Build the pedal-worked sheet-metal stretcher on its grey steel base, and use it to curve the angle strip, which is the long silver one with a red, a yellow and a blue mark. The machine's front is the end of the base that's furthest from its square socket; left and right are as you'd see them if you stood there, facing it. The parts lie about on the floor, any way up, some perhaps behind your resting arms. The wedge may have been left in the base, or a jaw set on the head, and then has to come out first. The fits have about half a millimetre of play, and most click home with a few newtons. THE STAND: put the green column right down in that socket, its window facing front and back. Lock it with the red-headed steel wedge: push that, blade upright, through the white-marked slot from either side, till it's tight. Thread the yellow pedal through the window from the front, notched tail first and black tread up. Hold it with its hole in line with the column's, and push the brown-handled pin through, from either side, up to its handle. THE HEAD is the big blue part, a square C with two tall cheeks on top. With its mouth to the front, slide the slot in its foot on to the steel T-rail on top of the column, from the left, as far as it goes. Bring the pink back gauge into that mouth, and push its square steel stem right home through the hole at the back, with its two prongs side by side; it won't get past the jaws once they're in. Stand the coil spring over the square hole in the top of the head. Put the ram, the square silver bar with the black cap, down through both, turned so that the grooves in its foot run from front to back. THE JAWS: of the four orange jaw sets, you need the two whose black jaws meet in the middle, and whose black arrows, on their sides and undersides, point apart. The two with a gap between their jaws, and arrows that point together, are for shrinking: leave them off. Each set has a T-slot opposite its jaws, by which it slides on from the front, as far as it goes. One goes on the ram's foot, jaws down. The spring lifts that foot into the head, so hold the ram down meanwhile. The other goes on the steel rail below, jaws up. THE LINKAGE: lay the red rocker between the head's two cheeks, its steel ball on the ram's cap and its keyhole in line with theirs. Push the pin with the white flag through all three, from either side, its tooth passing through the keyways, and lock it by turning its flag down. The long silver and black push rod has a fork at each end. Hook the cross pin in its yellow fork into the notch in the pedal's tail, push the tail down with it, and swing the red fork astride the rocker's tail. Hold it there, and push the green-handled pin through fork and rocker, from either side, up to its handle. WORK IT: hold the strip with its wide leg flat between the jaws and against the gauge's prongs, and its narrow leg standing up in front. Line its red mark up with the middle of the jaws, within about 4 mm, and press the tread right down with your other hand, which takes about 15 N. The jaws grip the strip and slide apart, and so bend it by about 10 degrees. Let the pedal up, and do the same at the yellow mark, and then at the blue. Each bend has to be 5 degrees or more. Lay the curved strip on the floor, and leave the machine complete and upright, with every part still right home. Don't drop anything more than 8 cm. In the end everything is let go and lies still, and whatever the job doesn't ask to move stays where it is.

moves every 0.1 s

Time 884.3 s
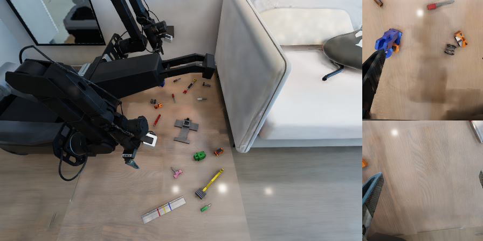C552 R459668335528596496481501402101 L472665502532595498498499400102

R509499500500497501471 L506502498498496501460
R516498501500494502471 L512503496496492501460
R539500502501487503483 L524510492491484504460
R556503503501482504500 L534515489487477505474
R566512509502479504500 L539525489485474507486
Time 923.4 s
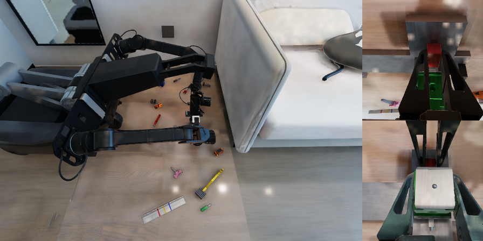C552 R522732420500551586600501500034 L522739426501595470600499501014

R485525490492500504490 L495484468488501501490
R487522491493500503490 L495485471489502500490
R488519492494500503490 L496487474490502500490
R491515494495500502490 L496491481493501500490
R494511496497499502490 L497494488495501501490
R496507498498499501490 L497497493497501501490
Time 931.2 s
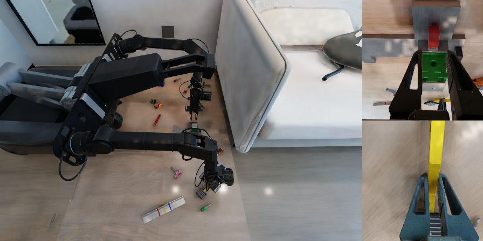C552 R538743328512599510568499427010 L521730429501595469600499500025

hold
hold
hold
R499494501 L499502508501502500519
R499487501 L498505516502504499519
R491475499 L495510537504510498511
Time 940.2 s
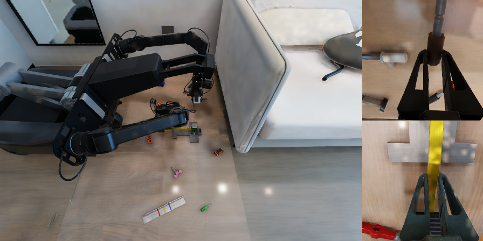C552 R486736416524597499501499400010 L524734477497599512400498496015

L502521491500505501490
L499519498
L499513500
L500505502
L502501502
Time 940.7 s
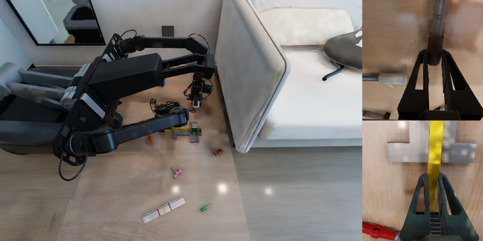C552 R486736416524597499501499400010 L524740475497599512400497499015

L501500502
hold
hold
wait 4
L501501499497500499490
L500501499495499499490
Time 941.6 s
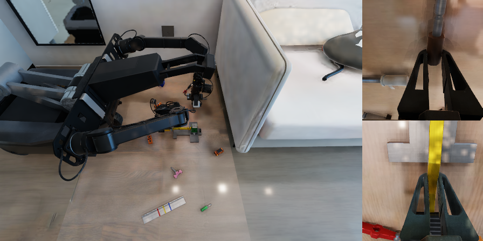C552 R486736416524597499501499400010 L525741475497600509400497499015

L500503499491498499490
L499503499488498500490
L502501502492499499490
L502500502495499499490
L501500499495499499490
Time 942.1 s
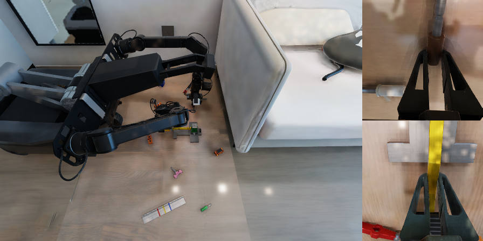C552 R486736416524597499501499400010 L524742474498600494400497498015

L500500500497499499490
hold
hold
hold
L500500500
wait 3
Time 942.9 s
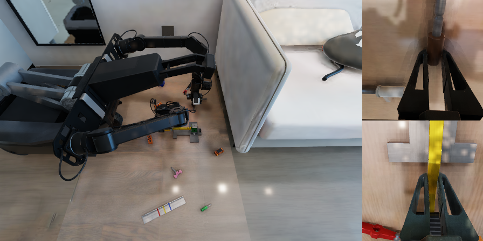C552 R486736416524597499501499400010 L524742474498600492400498497015

L500500500500500500520
L500500500500500500520
L500500500500500500516
hold
hold
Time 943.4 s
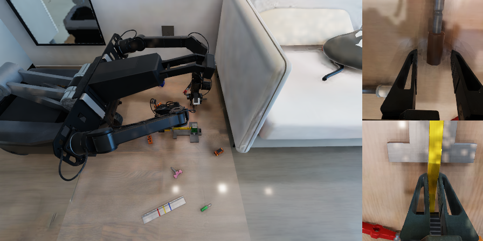C552 R486736416524597499501499400010 L525742474498600492400498497034

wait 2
L500494500
L500488501
L502476501
L503467501
L502470501
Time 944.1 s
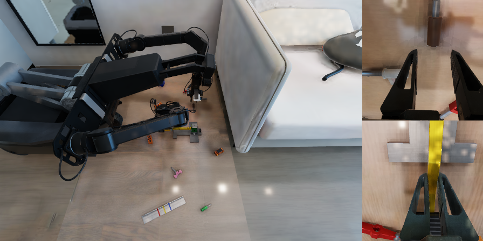C552 R486736416524597499501499400010 L525734475499600493400499497034

L501478499
L500490499
L499496498
L499499498
L499499498
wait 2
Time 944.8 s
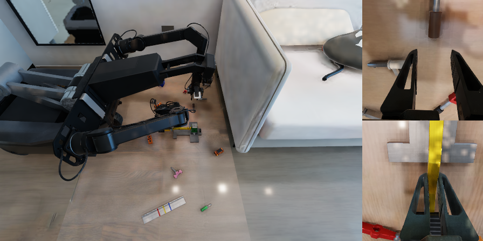C552 R486736416524597499501499400010 L525730475499600492400499497034

hold
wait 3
L500503499496500501510
L499506499492500501510
L499511500483501502506
L499515502476501502500
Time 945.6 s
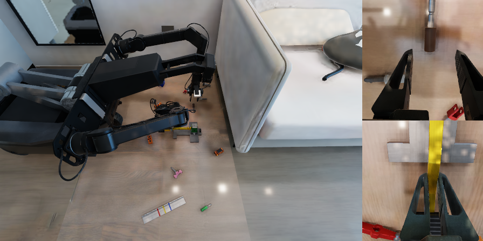C552 R486736416524597499501499400010 L524731472496596472400495498043

L500511510474500501500
L503504515473500499500
L504501518473499497500
L504504519473499497500
L499510519478500497500
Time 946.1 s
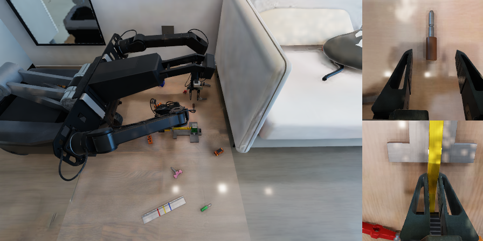C552 R486736416524597499501499400010 L525731476497570429400496500043

L497514519482499497500
L497511514488499497500
L498508512493500497500
L500503507497500498500
L502502505
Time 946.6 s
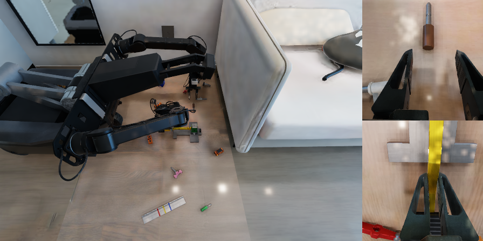C552 R486736416524597499501499400010 L523735480499558418400498500043

L502501502
L501500502
L501500502
L501501502
L501501502
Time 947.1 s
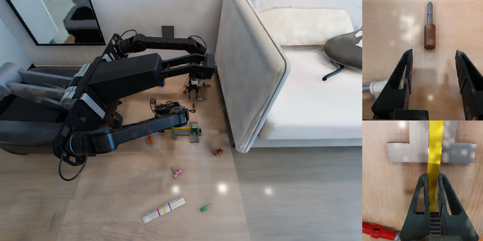C552 R486736416524597499501499400010 L524735480500558418400499500043

hold
hold
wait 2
L500503497
L500506493
L500512486
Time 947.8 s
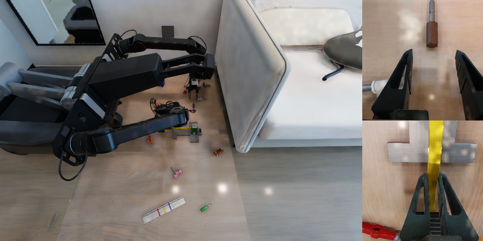C552 R486736416524597499501499400010 L524736480500558419400500500043

L500516479
L500515479
L500511482
L500508487
L500505489
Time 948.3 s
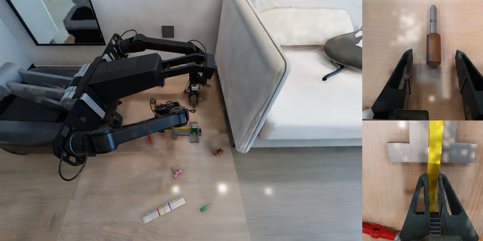C552 R486736416524597499501499400010 L524742473500558419400500500043

L500503493499500500460
L500501496499500500460
L500500497499500500472
L500500498500500500487
L499500498500500500487
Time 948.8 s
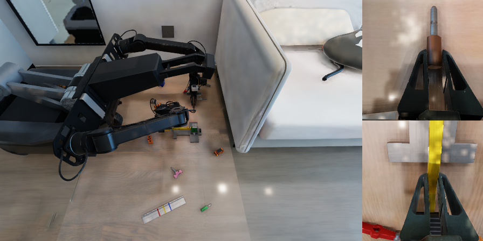C552 R486736416524597499501498400010 L525743472500558418400500500015

L499500497500500501487
L499500497
hold
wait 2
L500494500
L500488500
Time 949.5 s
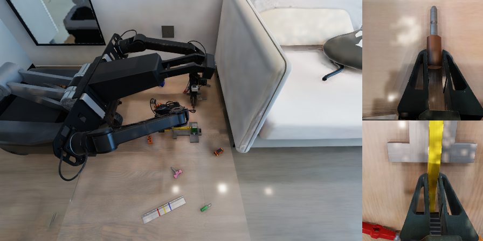C552 R486736416524597499501498400010 L524742472500557418400500500015

L500478494
L501469489499501499490
L500477466497501499490
L499489447496501499490
L494493434495501499490
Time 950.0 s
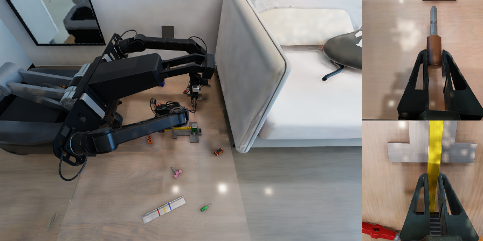C552 R486736416524597499501498400010 L524734457500556417400501500015

L492493433495500500490
L493495446496500500490
L495498458497500500490
L497502476
L500503488
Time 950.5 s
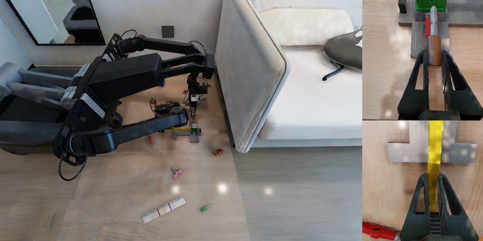C552 R486736416524597499501498400010 L521733437500552415400499500015

L501502495
L501500498
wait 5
R501499500
hold
R503499500
R504500500
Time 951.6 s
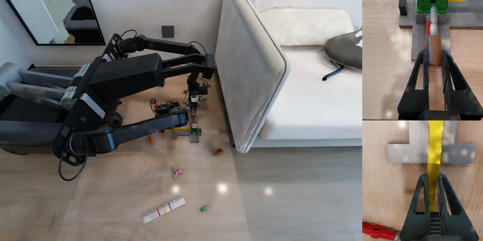C552 R487736415524597499501498400010 L521733436500552415400500500015

R505500500
R505500500
R504500500500501499491
R505499500
R507499500
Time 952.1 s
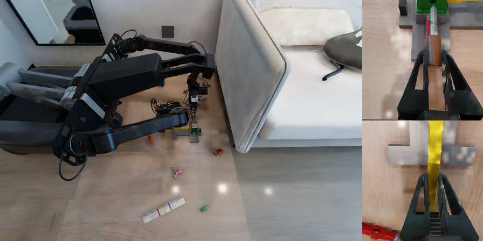C552 R487736416523597499502498400010 L521733436500552415400500500015

R508499500
R500500500500500500491
hold
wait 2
R504499499501502498491
R507498499501503497491
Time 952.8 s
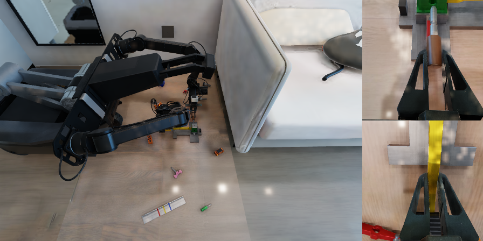C552 R487736415524597499502498400010 L522733436500552415400500500015

R507498498501502498491
R506498498
R506499499
R506499500
R502500502
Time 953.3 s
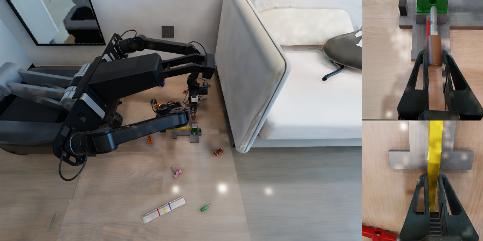C552 R489736415525597500500500400010 L522733436500552415400500500015

R501500502
R500500502
R499500502
R499501500
R498501499
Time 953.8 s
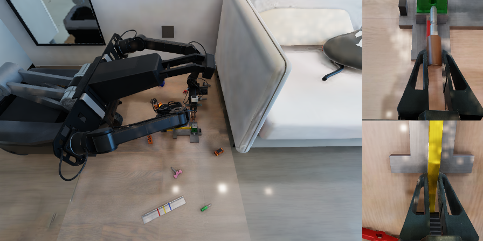C552 R490736416526597499500499400010 L522733436500552415400500500015

R498501498
R498500498
R498500499
R498500499
R498501499
R498501499
hold
R504500500
R510500500
R519500500
R527500501
R529500501
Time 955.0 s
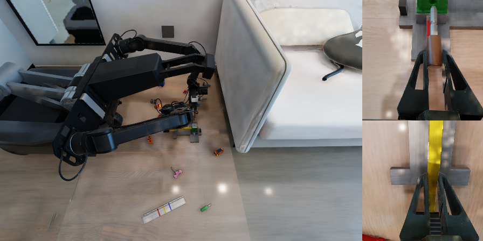C552 R495736415525597499500499400010 L522733436500552415400500500015

R529499501
R528499501
R528499501
R526500500
R523500500500500500491
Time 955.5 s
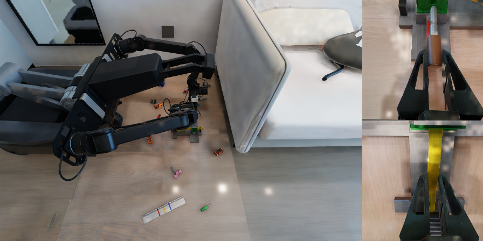C552 R506736415525597499500499400010 L522733436500552415400500500015

R519499500
R516499500
R510499501
R505500500
R502500500
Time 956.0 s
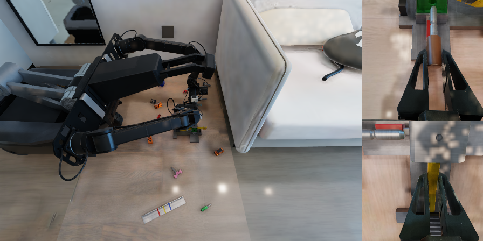C552 R511736415525597498500498400010 L522733436500552415400500500015

hold
hold
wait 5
R500500501501500499491
hold
hold
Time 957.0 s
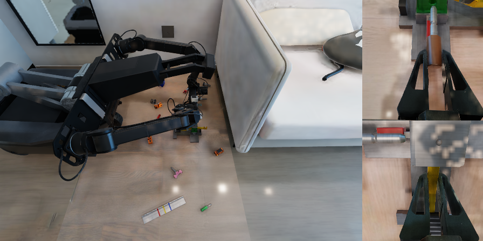C552 R512736416526597499500499400010 L522733436500552415400500500015

R498500500
hold
hold
hold
hold
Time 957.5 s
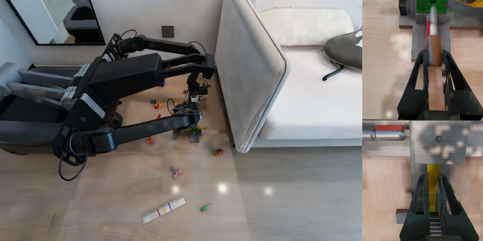C552 R511736416526597499500499400010 L522733436500552415400500500015

R499500501
hold
R498501500
R498501500
R498501500
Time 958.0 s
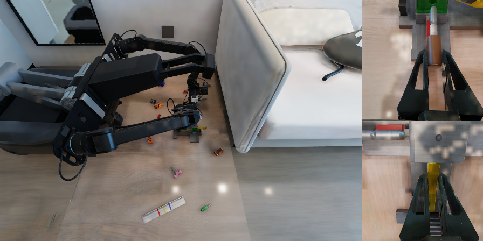C552 R511736415526597499500499400010 L522733436500552415400500500015

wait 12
L501500500
L501499500
L500499499499501500490
L500499497
L501499496
L501499495
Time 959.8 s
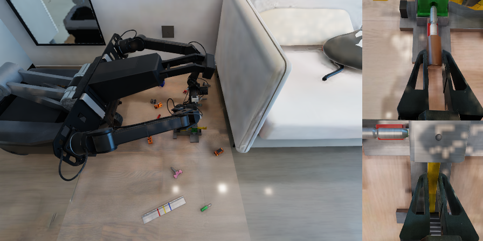C552 R511736416526597499500499400010 L522732435500551414400500500015

L501499495
L500500494
L500501494
L500500494
L500500494
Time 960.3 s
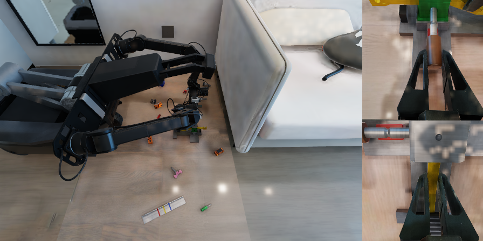C552 R511736416526597499500499400010 L522733433500552415400500500015

L500499494
L500499494
L500499494
L500499494
L500499494
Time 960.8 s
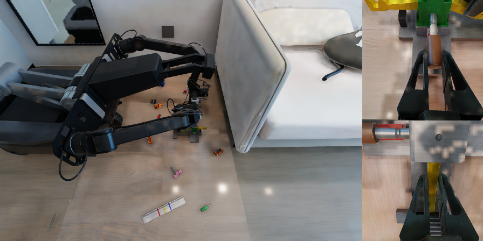C552 R511736415526597499500499400010 L522733431500552415400500501015

L500499493
L500499493
L499499493
L499499496
L499499497
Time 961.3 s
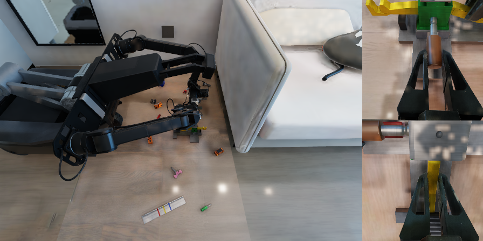C552 R511736415526597499500499400010 L522733430500552415400500501015

L499499498
L500499498
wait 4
L500498496
L500498493499500500490
L500498490
L499498488
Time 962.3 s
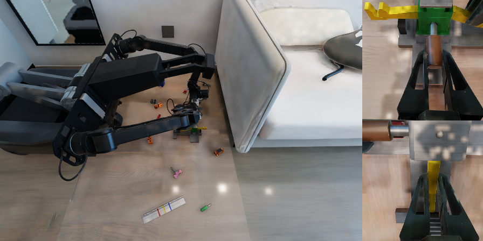C552 R511736415526597499500499400010 L522733428500552415400500501015

L499497488
L499497489498501500490
L499496488
R499500502 L498496488
L497495487497501499490
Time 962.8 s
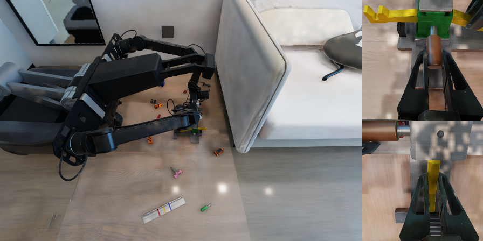C552 R511736414526597498500498400010 L522733426499552415400500501015

L497494486496501499490
R499500502 L496493485496501500490
R499500503 L496492485496501500490
R499500503 L496492487496501500490
R499500503 L496492488496501500490
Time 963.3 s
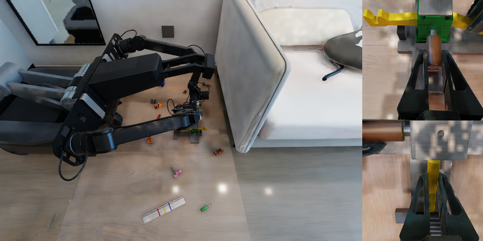C552 R511736414526597498499498400010 L522733424500552414400501501015

R499500502 L496492488496501500490
R499500502 L496492488496501500490
R499500503 L496492489497501501490
R499500503 L496492490497501501490
R499500502 L497492490496501500490
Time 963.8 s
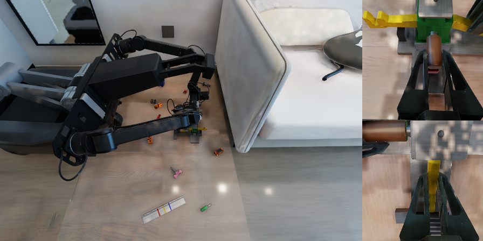C552 R511736414526597498499498400010 L522733424500552414400501500015

R499500502 L496493490496501500490
R499500502 L496492490496501501490
R499500502 L497493492497501501490
R499500502 L497494493497501501490
R499500502 L498495495497501500490
R499500502 L498495495497501500490
R499500502 L499496496
R499500502 L500497497
R499500502 L499498498
R499500502 L498498498
R499500502 L498498498
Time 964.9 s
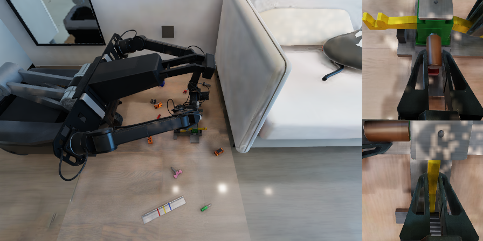C552 R511736414526597498499498400010 L522733423500550414400501501015

R499500502 L498497496
R499500502 L498496494
R499500502 L498495492498502500490
R499500502 L498495492
R499500502 L498494491497501500490
R499500502 L498493489497501500490
R499500502 L497492489496501500490
